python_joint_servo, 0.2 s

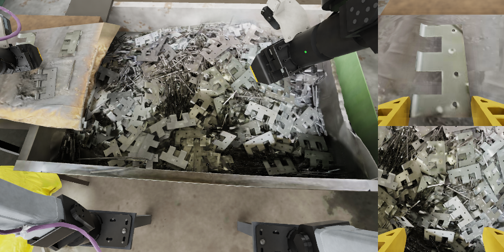R joints 10 88 81 -56 -12 -21, 355 -151 307, 40 28 -87, 57 -82 0, 65. L joints 35 105 68 -5 12 15, 426 504 218, 72 24 -66, 27 -96 -6, 51. Camera 53 -3 661, 38 5 -92, 7 -100 -3
right.servo_j([0.181, 1.533, 1.416, -0.979, -0.201, -0.373])
right.gripper.move(0.065)
left.servo_j([0.603, 1.833, 1.184, -0.082, 0.208, 0.269])
left.gripper.move(0.051)

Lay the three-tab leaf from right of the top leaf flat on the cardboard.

right.gripper.move(0.066)
left.servo_j([0.603, 1.854, 1.178, -0.084, 0.210, 0.269])
left.gripper.move(0.040)
